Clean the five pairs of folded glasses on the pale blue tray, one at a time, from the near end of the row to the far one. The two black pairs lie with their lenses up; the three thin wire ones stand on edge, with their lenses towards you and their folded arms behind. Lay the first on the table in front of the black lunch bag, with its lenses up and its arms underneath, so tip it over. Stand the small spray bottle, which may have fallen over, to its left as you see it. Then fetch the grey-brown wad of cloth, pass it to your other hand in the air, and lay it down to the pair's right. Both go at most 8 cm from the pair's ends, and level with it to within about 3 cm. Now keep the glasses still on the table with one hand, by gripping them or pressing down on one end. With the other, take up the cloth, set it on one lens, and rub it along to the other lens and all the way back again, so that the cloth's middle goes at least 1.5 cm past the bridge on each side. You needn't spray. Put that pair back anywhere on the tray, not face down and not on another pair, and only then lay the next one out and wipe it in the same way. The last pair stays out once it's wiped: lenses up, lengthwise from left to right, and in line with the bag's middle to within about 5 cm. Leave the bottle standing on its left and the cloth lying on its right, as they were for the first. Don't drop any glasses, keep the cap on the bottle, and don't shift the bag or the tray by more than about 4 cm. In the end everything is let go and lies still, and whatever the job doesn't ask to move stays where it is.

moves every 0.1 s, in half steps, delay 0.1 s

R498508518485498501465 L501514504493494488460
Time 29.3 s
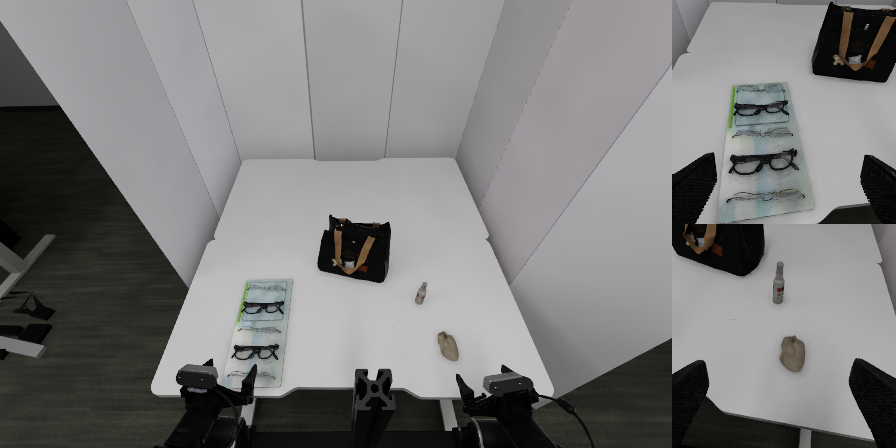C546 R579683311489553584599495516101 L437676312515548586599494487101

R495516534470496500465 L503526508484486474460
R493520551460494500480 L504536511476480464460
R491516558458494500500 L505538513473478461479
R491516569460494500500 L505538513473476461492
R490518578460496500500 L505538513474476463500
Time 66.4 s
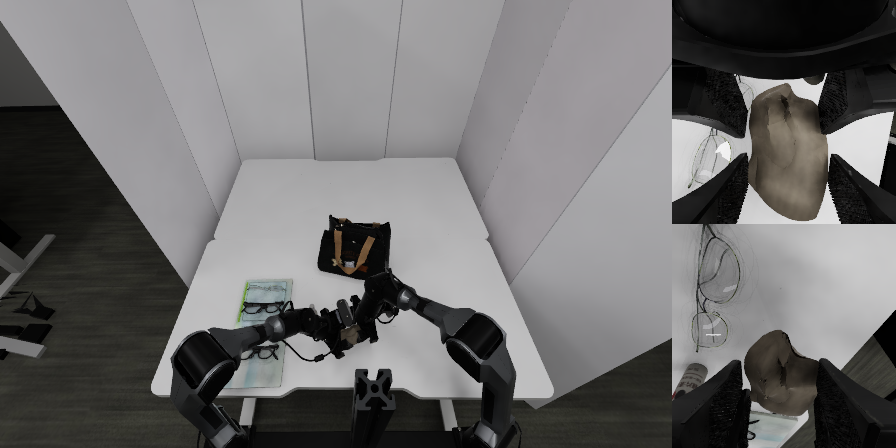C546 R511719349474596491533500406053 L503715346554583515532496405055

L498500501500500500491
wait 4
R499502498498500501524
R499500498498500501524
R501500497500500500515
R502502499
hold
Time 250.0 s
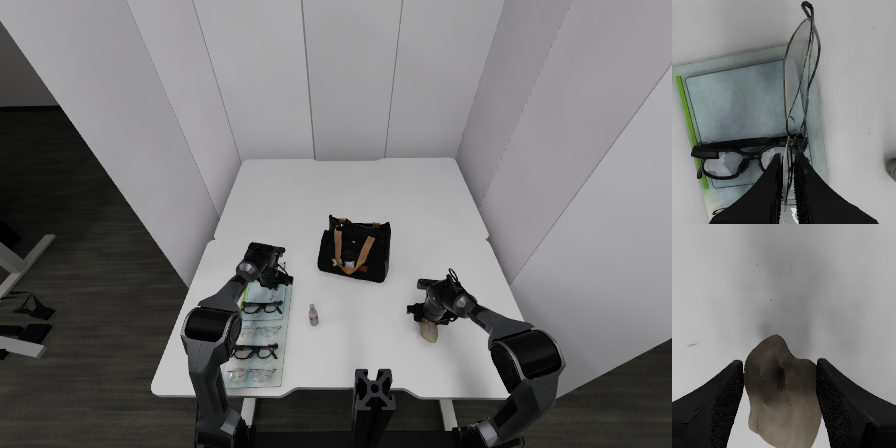C546 R568724361502599515599501484051 L445710386498599517599505484007

L534468460513514508500
L534468460513516508500
L539468454515518512500
L545464443516522514500
L536470459513516508500
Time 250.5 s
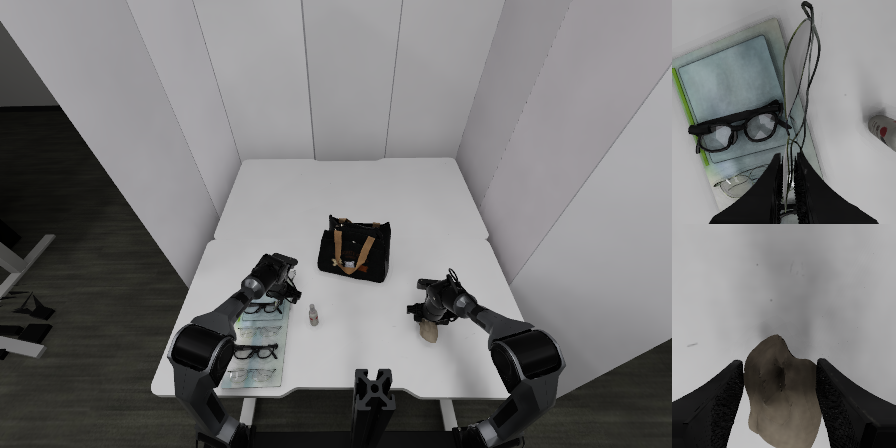C546 R568724361502599515599501484051 L453704374492597523594515470007

L538472459514516510500
L544474452513520512500
L548474444514522514500
L552478445514526516500
L554482444515528518500
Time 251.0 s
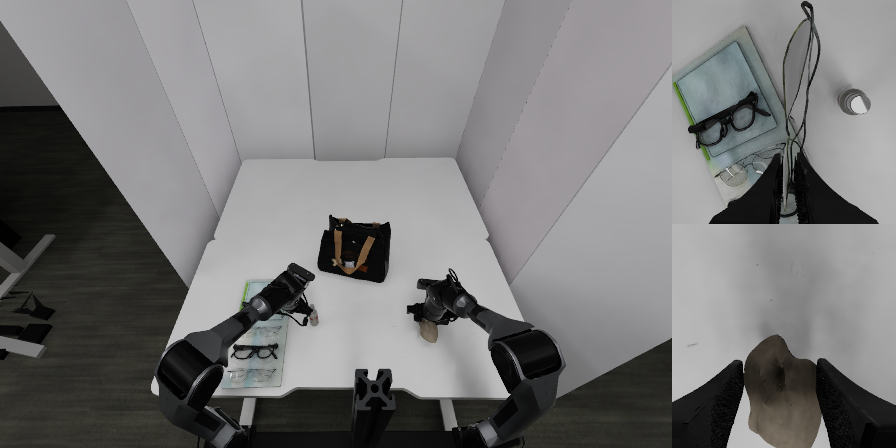C546 R568724361502599515599501484051 L464699362487593533585528455007

L545488458512522515500
L549494465512524517500
L558500466516528520500
L569514473517534524500
L572528482518536526500
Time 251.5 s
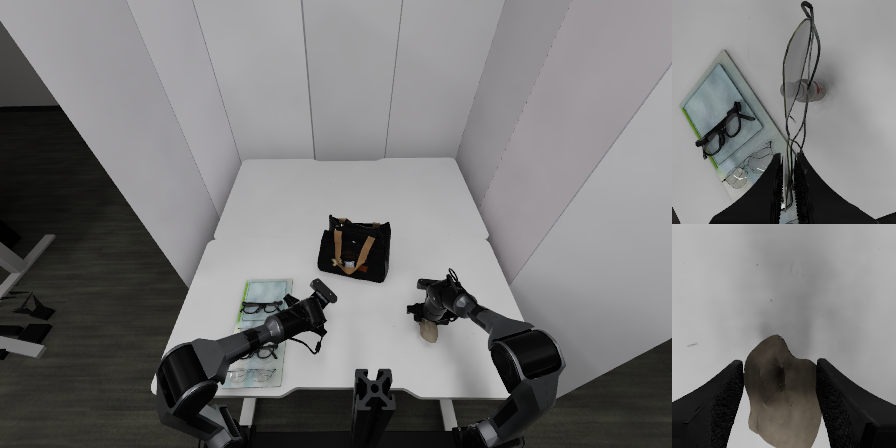C546 R568724361502599515599501484051 L475698354483589543570541442007

L571540498517536524500
L570544507517536524500
L552532509512526515500
L555536516511526513500
L561542523513528512500
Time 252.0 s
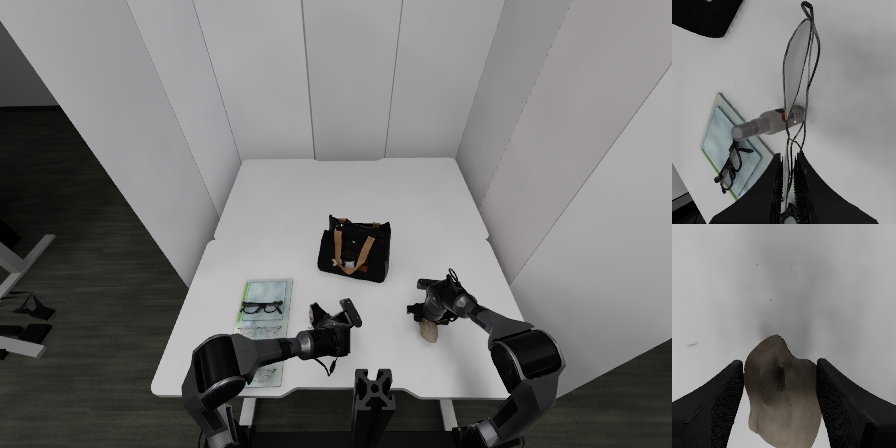C546 R568724361502599515599501484051 L487707353479580556544559432007

L559538521512526510500
L560544525512526509500
L561548529512526509500
L560552531512526509500
L545534520508518504500
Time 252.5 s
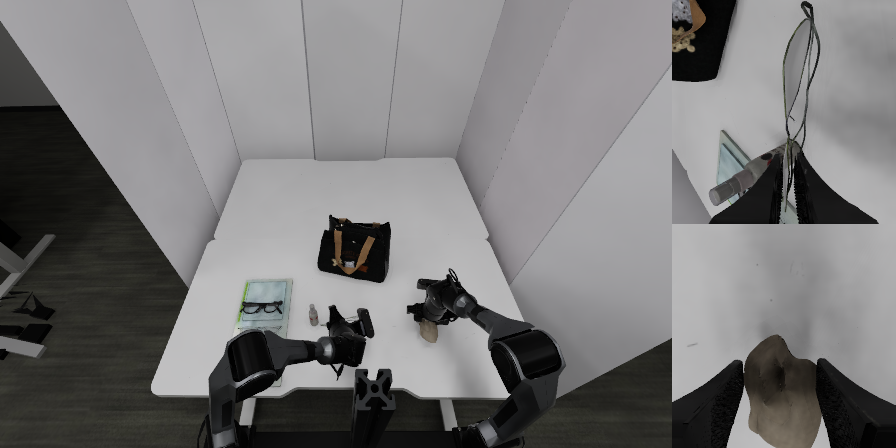C546 R568724361502599515599501484051 L496717357481575564525566430007

L533532516506512498500
L526532512505506496500
L523536511503506497500
L519532510503504497500
L517524511502504495500
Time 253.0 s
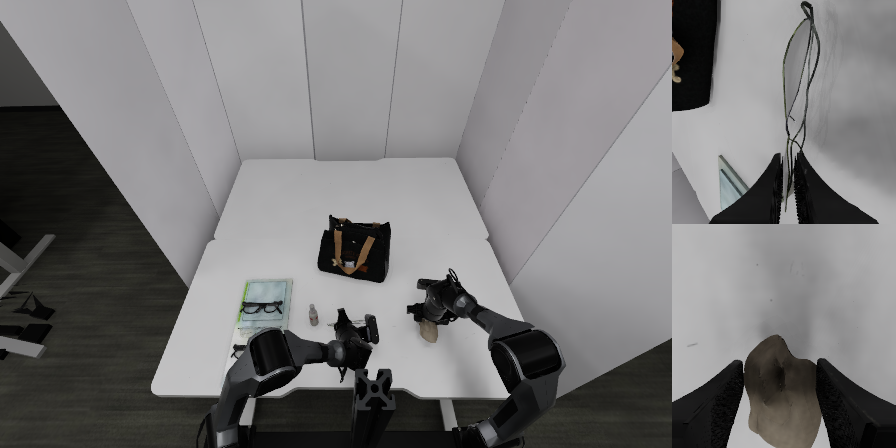C546 R568724361502599515599501484051 L501726360483572567516569430007

L515518512502502495500
L512516510
L512516509
L512516509
L512514509502502495500
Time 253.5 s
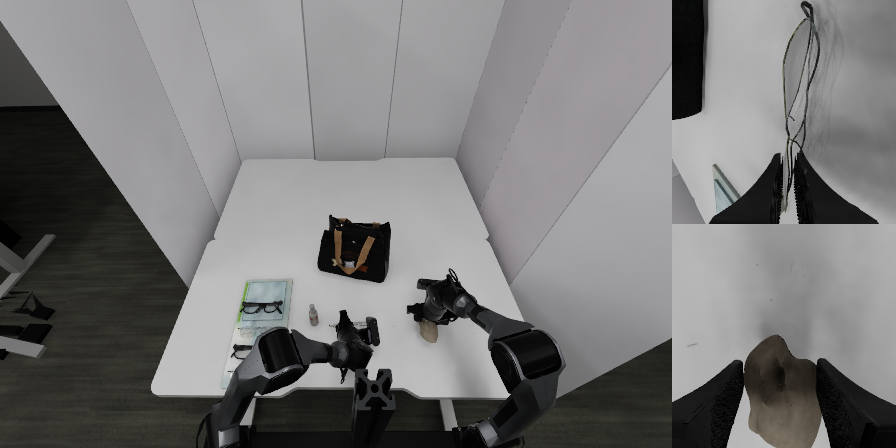C546 R568724361502599515599501484051 L501730361484572568515570430007

L511510507
L510504505
L508502504
L507502502
L507502502
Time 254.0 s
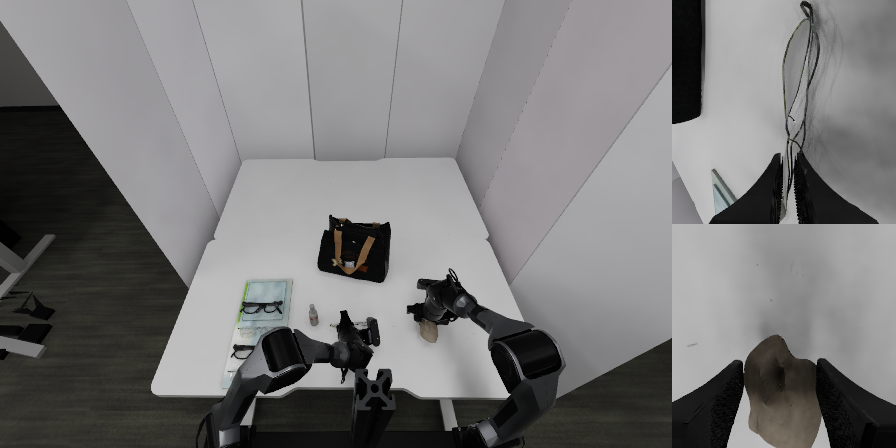C546 R568724361502599515599501484051 L502731362484571569515570430007

L507502502
L505502502
hold
hold
hold
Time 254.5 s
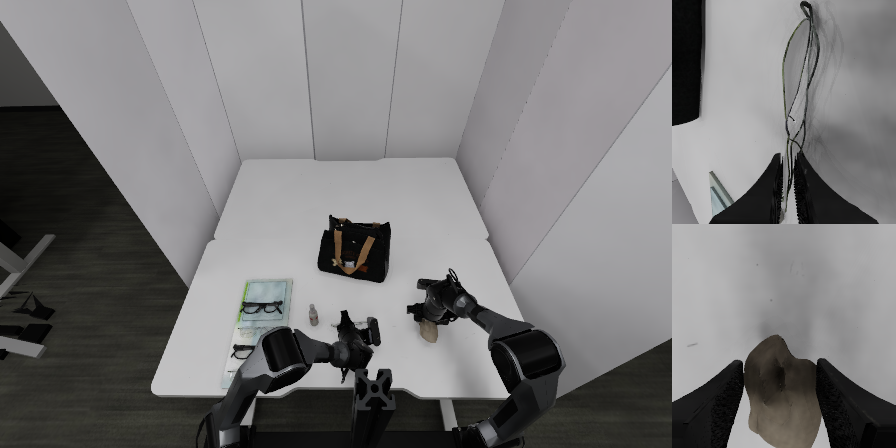C546 R568724361502599515599501484051 L503732362486571568516570430007

hold
hold
L500500500500500500517
L500500500500500500517
L500500500500500500510
hold
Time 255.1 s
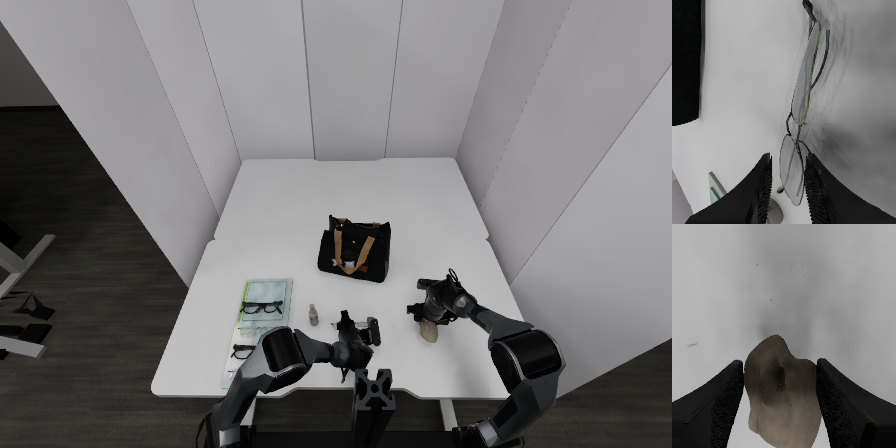C546 R568724361502599515599501484051 L503732362486572568516570430023

hold
hold
L501472485
L502448470
L500428460
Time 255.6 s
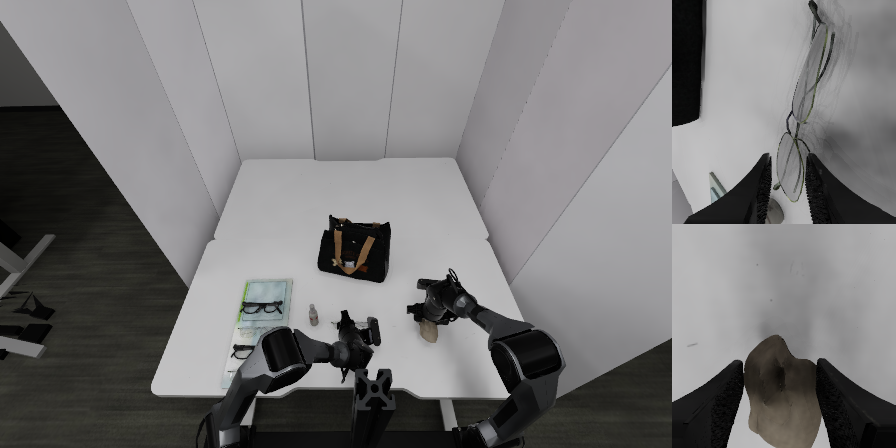C546 R568724361502599515599501484051 L504729361487571569516570430023

L491428457490496491500
L481434458481494483500
L479462465472494476500
L485488471470494470500
L489508476469494467500
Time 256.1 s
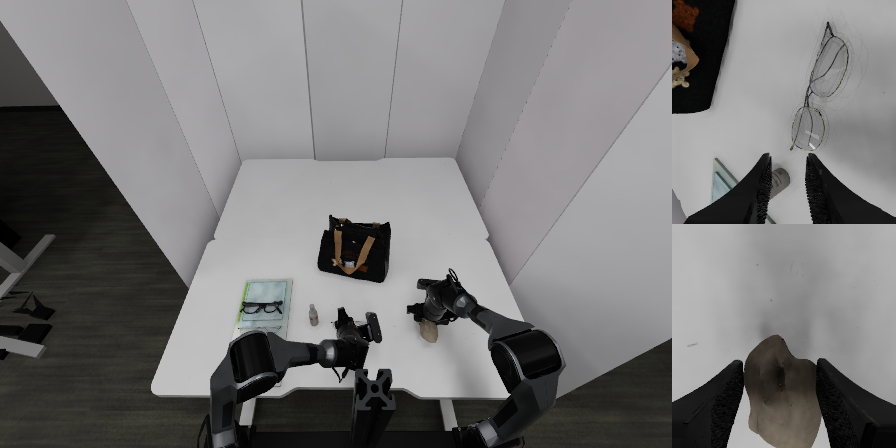C546 R568724361502599515599501484051 L502717355495579561528559424023

L492512477471494466500
L494510479472494463500
L496508478474492463500
L499506479475492460500
L499506479477490459500
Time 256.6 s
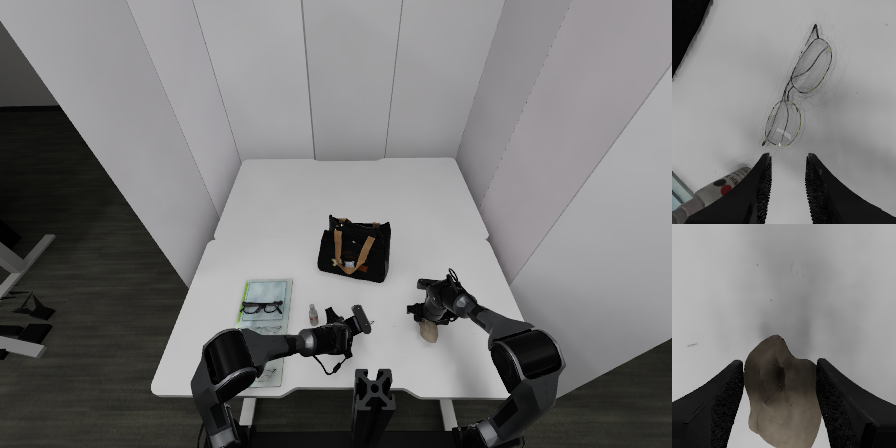C546 R568724361502599515599501484051 L500718353510588547544538419023

L500506481481488458500
L498506484481486458500
L499504485484486457500
L500502487486486456500
L501500491491482457500
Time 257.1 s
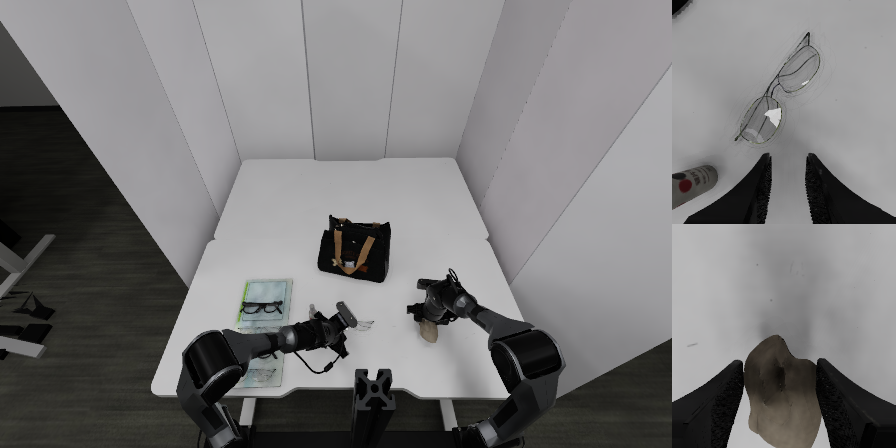C546 R568724361502599515599501484051 L498721350532587536561510421023

L501500496493480458500
L499500498498476458500
L496498501501474457500
R470502498 L496496506505474462500
R439502496 L496496512509474467500
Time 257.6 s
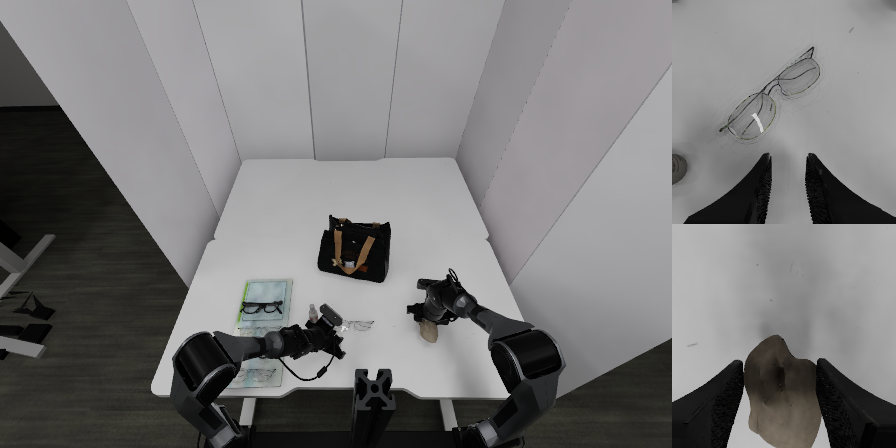C546 R567724361501599515599501484051 L496723349547579539572492431023

R430504495 L496494512510478475500
R426508495 L493498515514478480500
R425512493 L491504516517476483500
R431510491 L490506514517478488500
R440510492 L490504514518480491500
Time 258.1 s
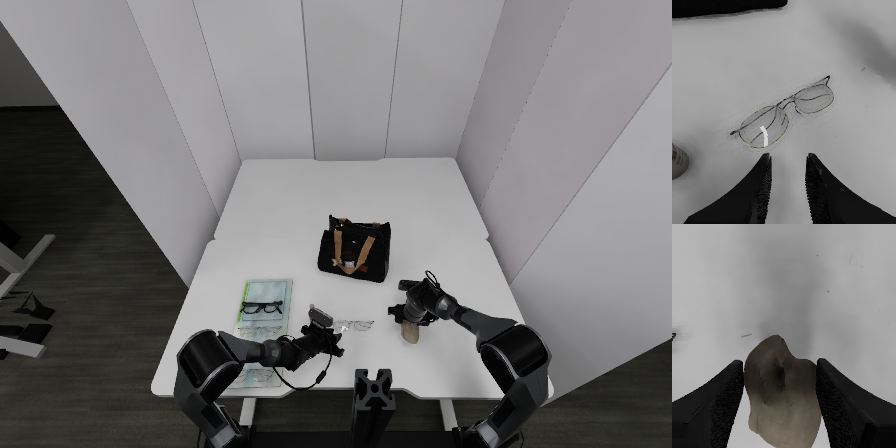C546 R550724360500599517599502485051 L495723352551566555581483444023

R449510495 L490502512518484496500
R458510496 L491502510516486498500
R466508495 L493502509515488499500
R475508494 L492502507511490500500
R480508497 L491502505509492501500
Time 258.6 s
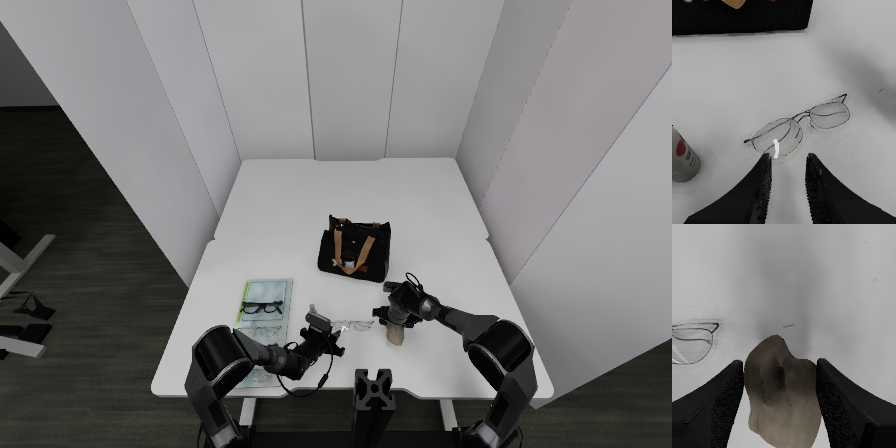C546 R540725359500599516599502484051 L494724354548559565586486450023

R484508497 L492502503509494501500
R491508499 L494502500506496500500
R497508499 L491504503511492502500
R502508499 L488506509517488505500
R504506499 L486506514521484505500
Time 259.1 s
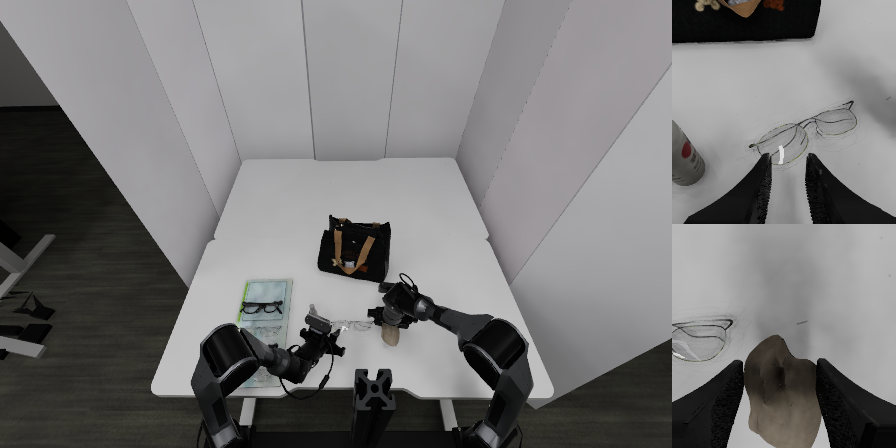C546 R538725359500599516599502484051 L494724355546555570587488453023

R502506499 L485502512519486506500
R502506499 L488500507512490504500
L490498502508496504500
L494498500
L495500498
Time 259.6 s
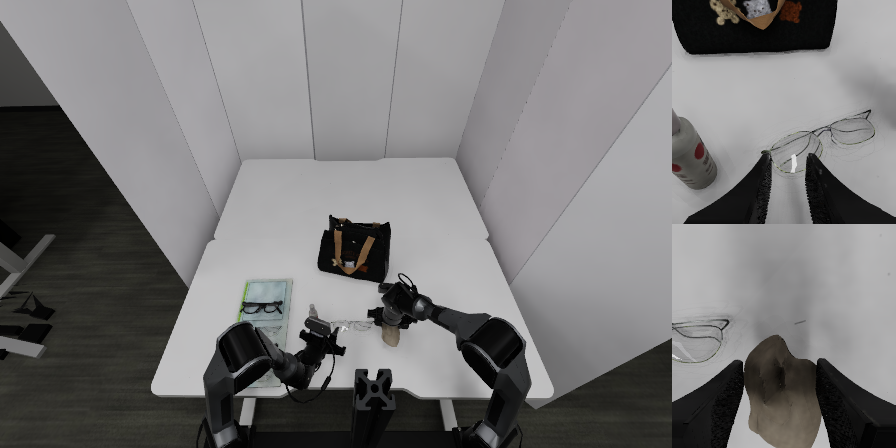C546 R538726359502599515599501484051 L493725357540550577590493458023

L495500498
L495500498
L496500499
hold
hold
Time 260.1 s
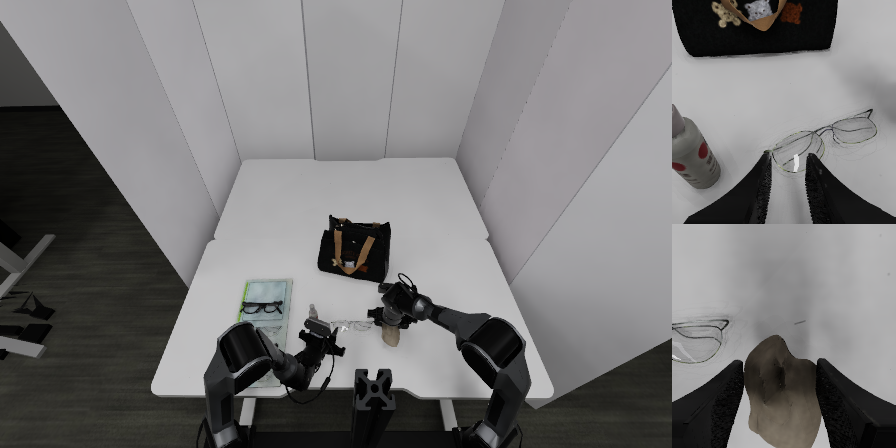C546 R538726359502599515599501484051 L492725356539550577590494458023

hold
hold
L504508518500500500476
L507514531500500500476
L508514540499498498490
L512508532
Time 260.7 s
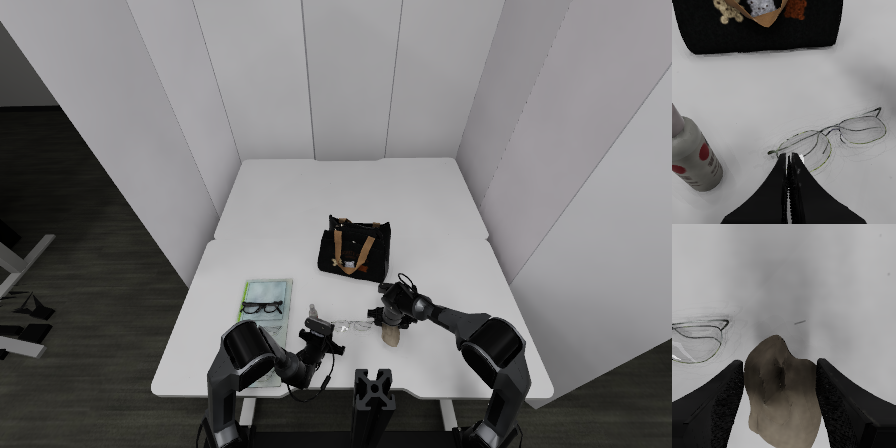C546 R538726359502599515599501484051 L492727360538550578591496459000

L511510524
L511514519
L511514517
L509510518
L509508518
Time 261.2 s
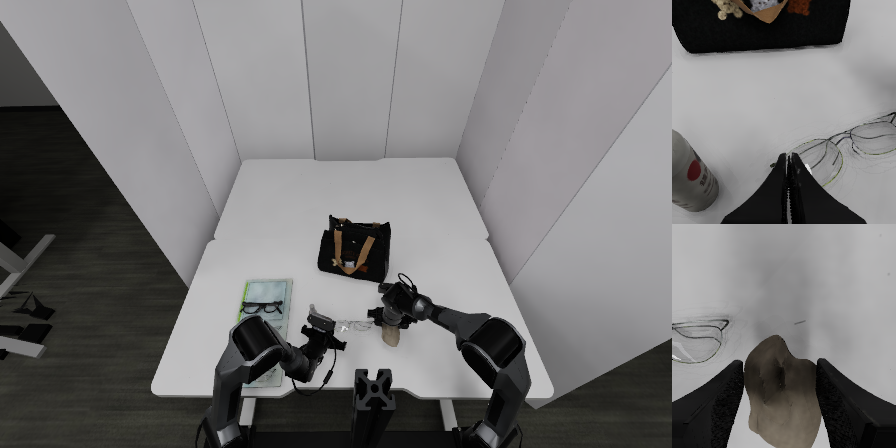C546 R538726359502599515599501484051 L493730362538551577591496458000

L509508520
L509508520
L508502516
L508498510
L507494508
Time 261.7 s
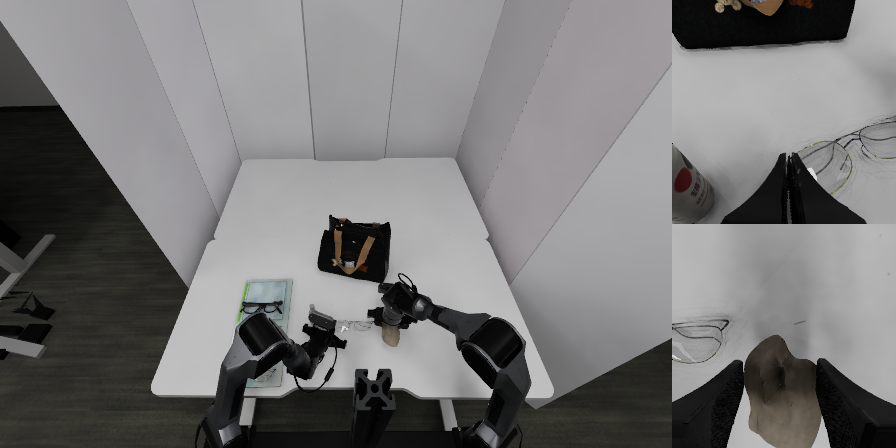C546 R538726359502599515599501484051 L493733365538551577591496459000

L507494508
L507494508
L505494509
L504496505
L503498503
hold
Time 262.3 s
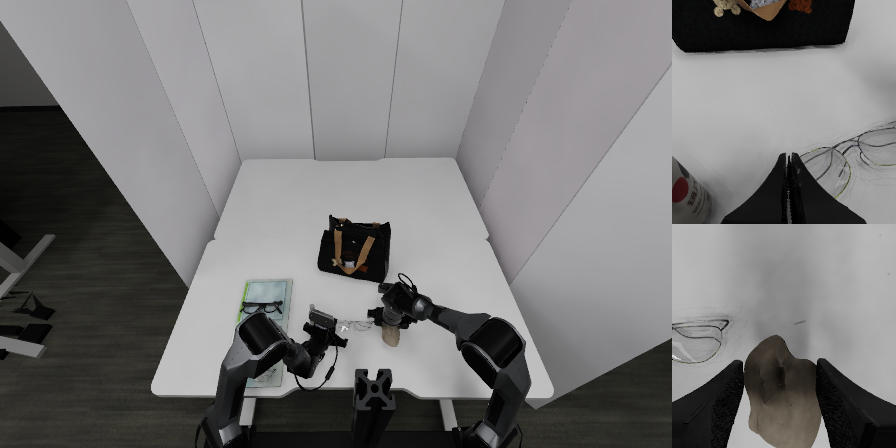C546 R538726359502599515599501484051 L494732366538550578591495458000

hold
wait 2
R473504514
R448510527501502502490
R443510531
R439512532500504500490 L497510499
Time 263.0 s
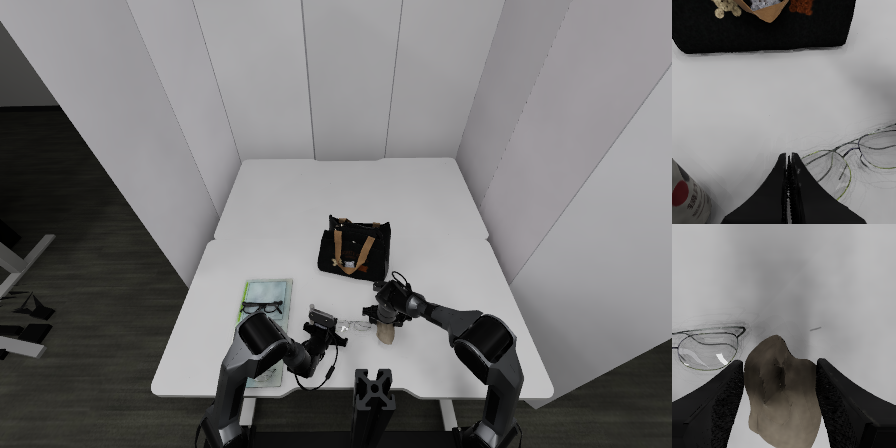C546 R533727362502599516599501483051 L494732366539550578591494459000

R441512532 L497516497
R444510529 L499518496
R464506517500504500490 L499510498
R474514509 L496514495498500501500
R481520507 L495518493495500504500
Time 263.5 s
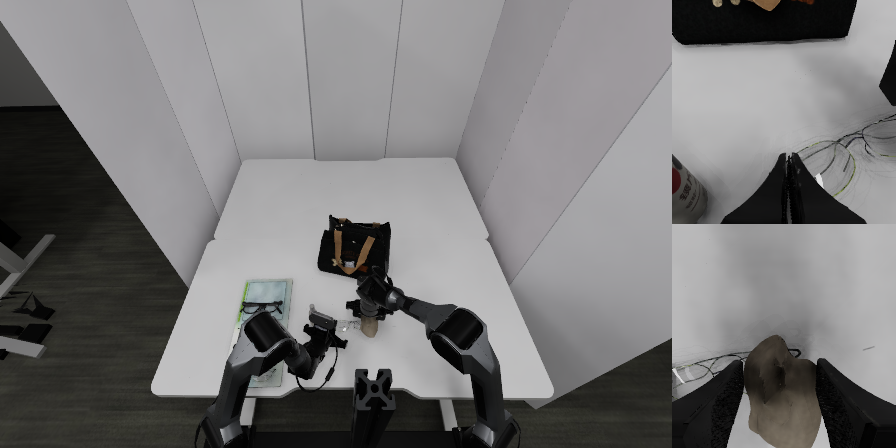C546 R522729368502599516598501482051 L494735365538550577591494459000

R483522506 L495520491493502505500
R483518506 L494520489493502505500
R486514507 L493524488491502505500
R486512507 L493528486489500506500
R488512507 L490532484488500507500
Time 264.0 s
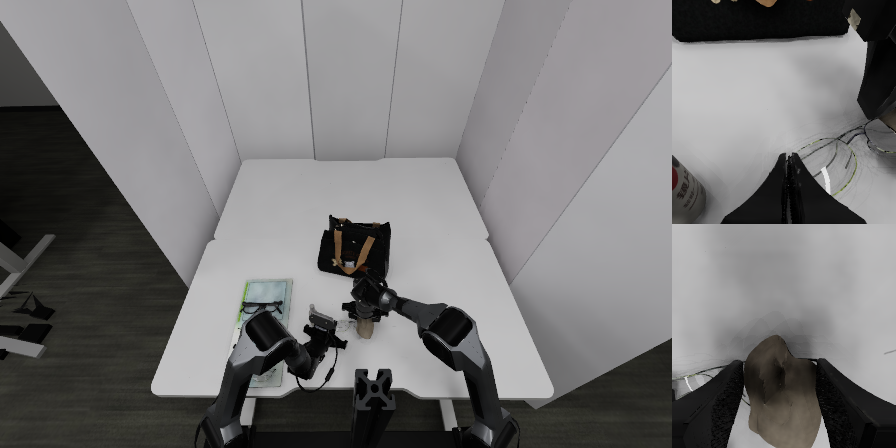C546 R520734368503599515598500480051 L494735365539551577591494458000

R486514507 L489534483486500507500
R485512505 L489538483486500507500
R489508504 L489538483486500509500
R492506503 L489536483486500509500
R495504504 L489536481486500509500
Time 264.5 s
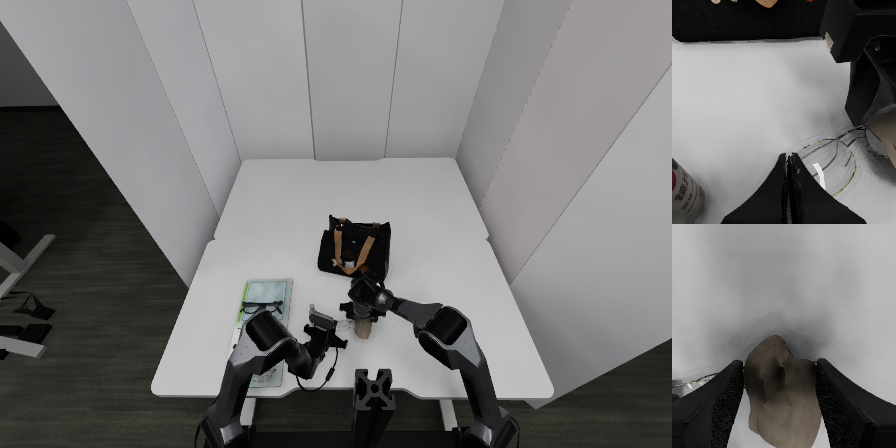C546 R518735369504599515598499480051 L494735366539551577591494458000

R495504504 L489536481486500509500
R495504504 L489536481486502509500
R494504502 L489536481486502509500
R496502501 L489536481486500509500
L489536481486500509500
L489536481486500509500
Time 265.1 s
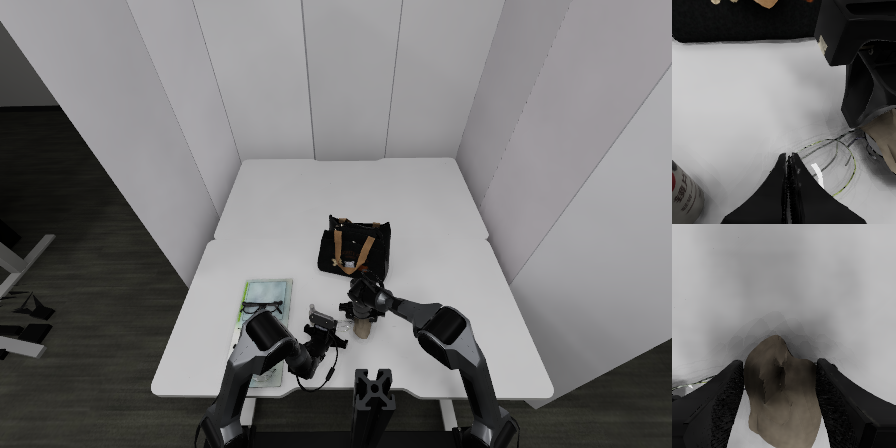C546 R518736369503599515598500481051 L494735366539551577591494458000

L489536481486502509500
L488536479486502509500
R485502499 L488536479486500509500
R470502500 L488536479486500509500
R460500500 L488538479486500509500
R456500497 L488538479486502509500
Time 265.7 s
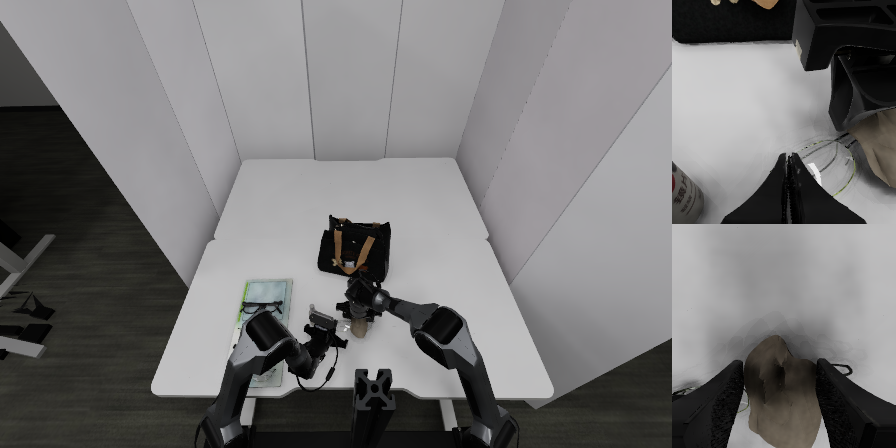C546 R513736370502599516598501481051 L494735366539550577591494458000

R463500496 L488538479486502509500
R468502494 L488538479486500509500
R476502494 L486538479486500509500
R487502494 L489534481486500509500
R491502493 L489532481486502509500
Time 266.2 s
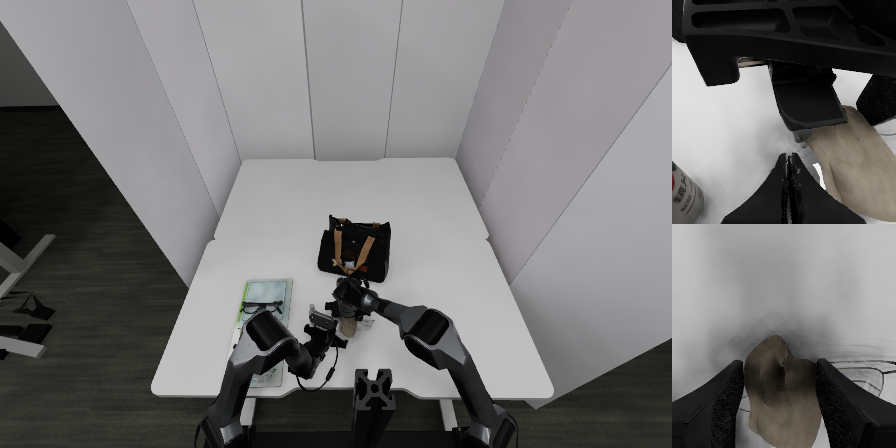C546 R506736371502599517598502481051 L494735366539550577591494458000

R491502493 L489534481486502509500
R487502494 L489534481488502509500
R487502494 L489532481488500509500
R485502493 L489532481486500509500
R485502493 L489532481488500509500
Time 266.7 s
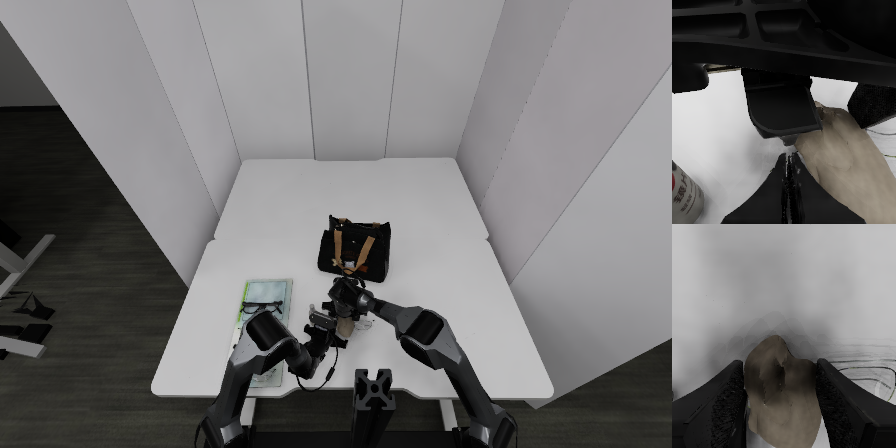C546 R504736371504599516598500481051 L494735366539551577591494459000

R487502492 L491532480488502509500
R487500492 L491532480488502509500
R487500492 L491532480488502509500
R487500492 L491532480488502509500
R500500500500500500490 L491532480488502509500
L489532481488502509500
L489532481488502509500
L489532481488502509500
L489532481488502509500
L489532481488502509500
L489532481488502509500
L491532480488502509500
L489532481488502509500
L489532481488502509500
L491532480488502509500
L489532481488502509500
R512498504 L491532480488502509500
R526498508499500503490 L491532480488502509500
R541498507 L489532481488502509500
R553496504 L489532481488502509500
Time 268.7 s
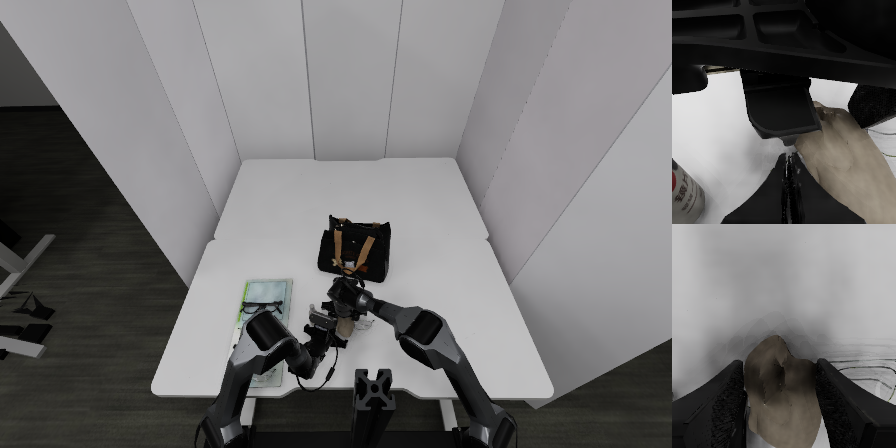C546 R504736371502599517598502481051 L494735366539551577591494459000

R564496500 L489532481488502509500
R573496501496502495490 L489532481488502509500
R571498502496502495490 L489532481488500509500
R564498500496502495490 L489532481486500509500
R556496501496500495490 L489532481486502509500
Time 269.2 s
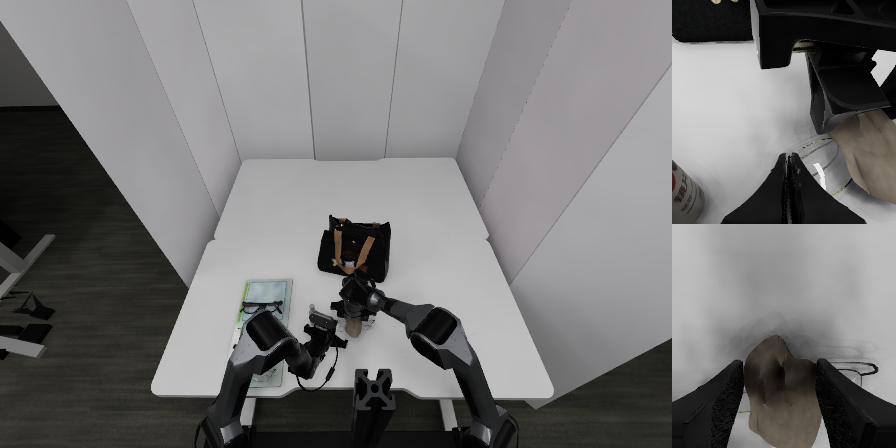C546 R511736370500599516598503481051 L494735366539550577591494459000

R545496501496500495490 L491532480486502509500
R541496502496500495490 L491534480486502509500
R540494500 L489534481486500509500
R543494501 L488534479486500509500
R545494501498502494490 L488534479486502509500
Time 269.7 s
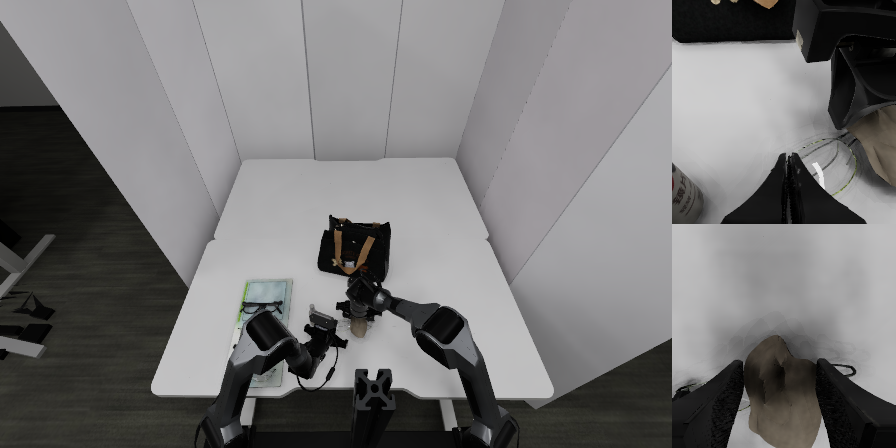C546 R515736370500599516598503482051 L495735366539550577591494458000

R547494500498502494490 L488534479486502509500
R539494501498502494490 L488534479486502509500
R531494504 L486534479486500509500
R527492503 L486534479486500509500
R527492503 L486534479486500509500
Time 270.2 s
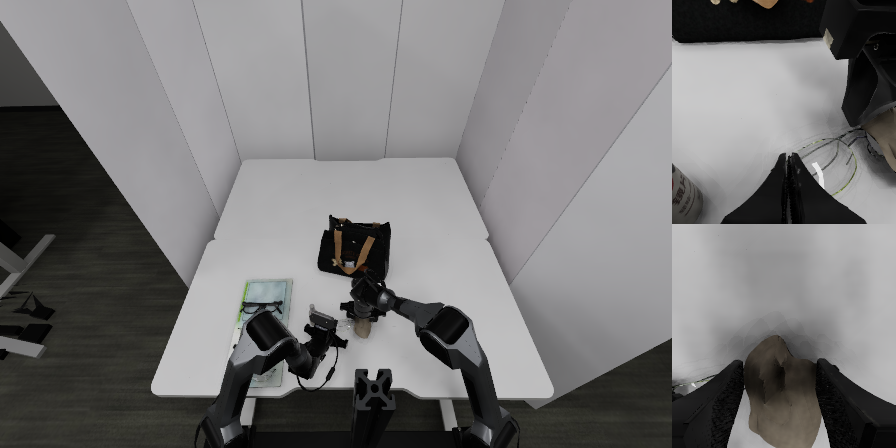C546 R518736370500599515598503481051 L495735366539550577591494458000

R500500500500500500490 L488534479486502509500
L488534479486502509500
L488534479486502509500
R503500503 L488534479486500509500
R503500503 L488534479486500509500
R503500503 L488534479486502509500
L488534479486502509500
L488534479486502509500
L486534479486500509500
L486534479486500509500
L488534479486500509500
L488534479486502509500
R502474499 L491492486495502504500
R504448501 L495452493504502501500
R533446499500490500490 L483446472
R563450497500482500490 L476442456508500499500
R571464498499480498490 L474454452506500498500
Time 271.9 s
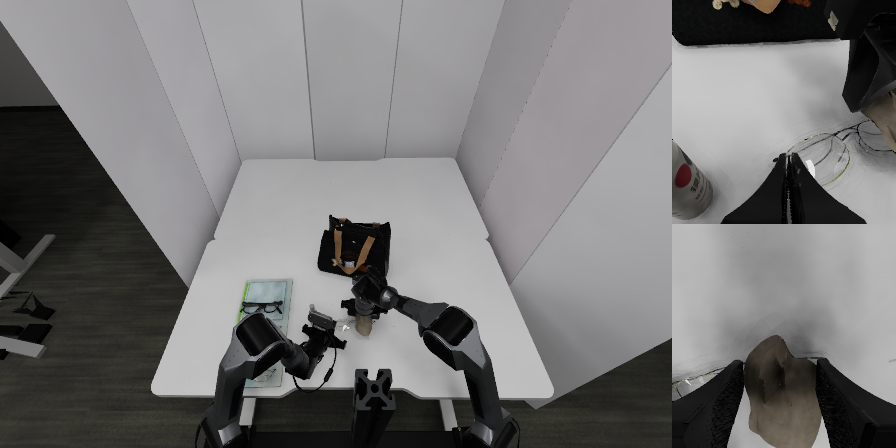C546 R520731370500599516599503484051 L493731362539552576590494458000

R566482495499472498490 L472456446506498498500
R554490496500464500490 L469450443508498497500
R537492497501466502490 L475454454508498497500
R540494498503462501490 L483466476508498497500
R548496498502458499490 L492474495508498497500
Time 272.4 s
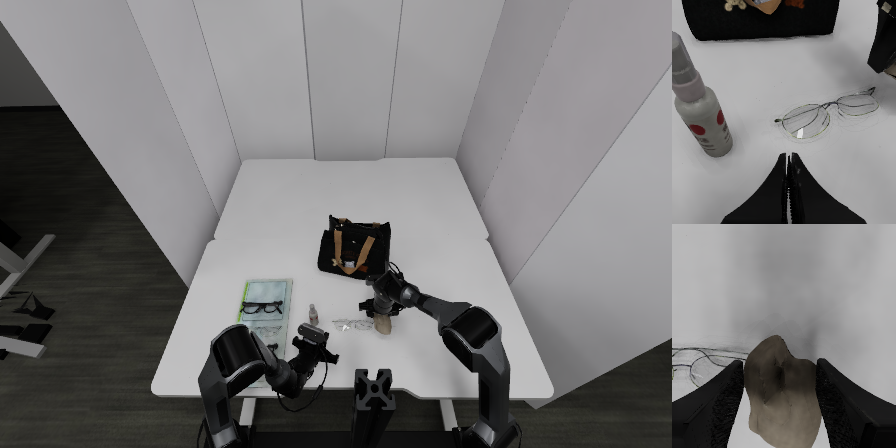C546 R533730369498599514600501504051 L487726351539553575590494457000

R539512497502466499490 L497478503508498497500
R525522498501478502490 L499480504508498497500
R513526500501490504490 L499482504508500497500
R508524499501494502490 L499482504508500497500
R508524497 L499484503506500500500
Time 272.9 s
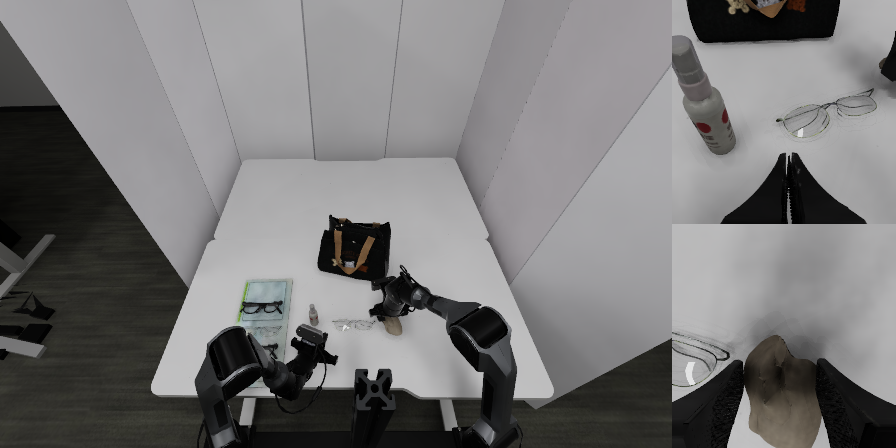C546 R539734369495599514597502522051 L487724350539551576591494458000

R507522495500496500490 L501490502
R508520497 L498496501
R506518498
R508518497500496500490
R508518497
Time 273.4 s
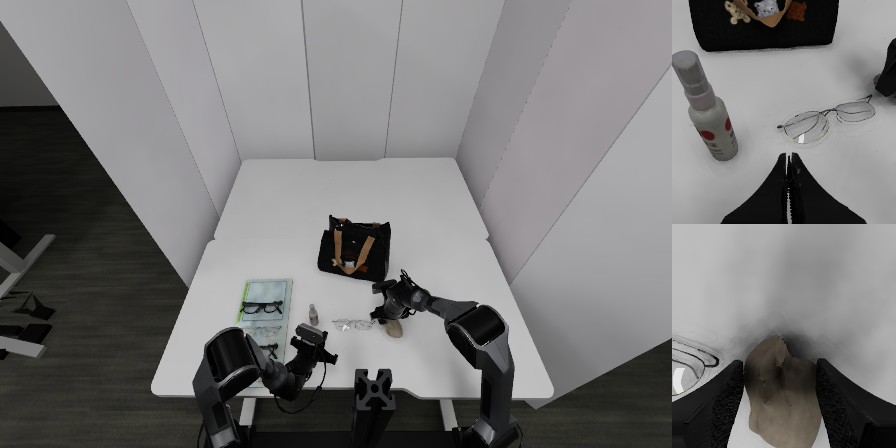C546 R540738369494599515597502524051 L487723350539550577590495458000

R508512497
R506506498
R503502497
R503502497
R503502497
R503502497
R503502497
hold
